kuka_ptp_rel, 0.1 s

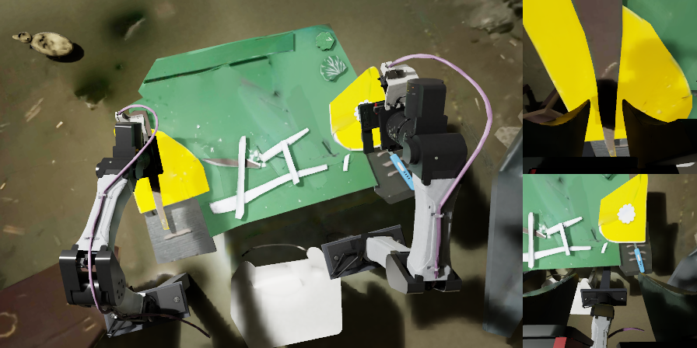R joints -11 84 108 -86 -6 -8, 272 -351 307, 47 1 -88, -2 -100 -3, 87. L joints -16 110 75 -39 -3 -11, 367 210 38, 29 -2 -96, -7 -100 0, 47. Camera 163 -63 1210, 9 -2 -100, -25 -97 -1

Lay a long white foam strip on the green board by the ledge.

R: PTP_REL {A1 5.85, A2 -0.85, A3 -4.19, A4 2.66, A5 2.79, A6 6.14}
L: PTP_REL {A1 -0.12, A2 -2.33, A3 -0.11, A4 0.06, A5 -0.27, A6 -0.04}
L: GRIP(47.8)
